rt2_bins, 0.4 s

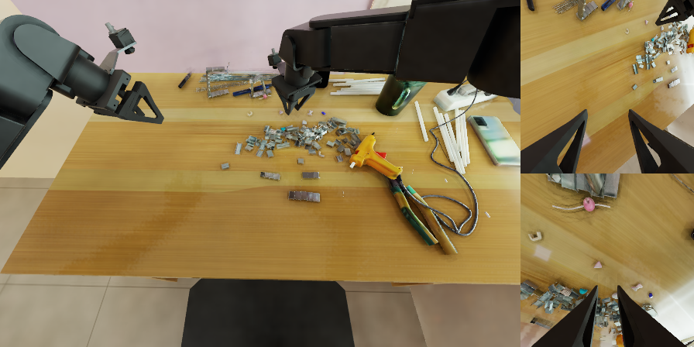R 654 -57 33, 0 -2 -100, 54 -84 2, 28. L 522 248 132, 20 -41 -89, -43 -85 29, 60. Base. Camera 220 26 431, 50 0 -86, 0 -100 0

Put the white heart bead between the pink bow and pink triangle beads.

0 119 109 134 128 125 74 181 128 128 128 128 128 128 103 128 128 128
